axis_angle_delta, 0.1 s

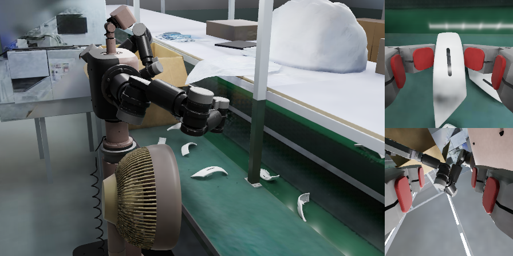R 207 -56 385, -16 99 6, -85 -16 49, 96. L 452 272 96, 63 10 -77, 4 -100 -9, 14. Camera -322 -1718 867, 35 87 -34, 93 -37 0

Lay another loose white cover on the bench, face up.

right position: 0.0 0.0 0.0; gripper: 10.6
left position: 1.1 0.3 -2.5; rotation: 0.80 -0.25 -0.55 7.8; gripper: 0.2
